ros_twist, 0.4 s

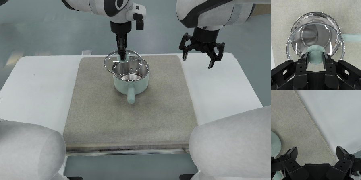R 382 -248 239, 0 0 -100, -50 -87 0, 85. L 465 26 222, 0 0 -100, -100 0 0, 30. Camera -195 -14 722, 68 -1 -74, -2 -100 -1

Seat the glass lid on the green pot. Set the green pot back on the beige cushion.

right_twist: {linear: {x: -0.001, y: 0.000, z: -0.001}, angular: {x: 0.00, y: 0.00, z: 0.00}}
right_gripper: {position: 0.085}
left_twist: {linear: {x: 0.000, y: -0.004, z: -0.002}, angular: {x: 0.00, y: 0.00, z: 0.00}}
left_gripper: {position: 0.000}
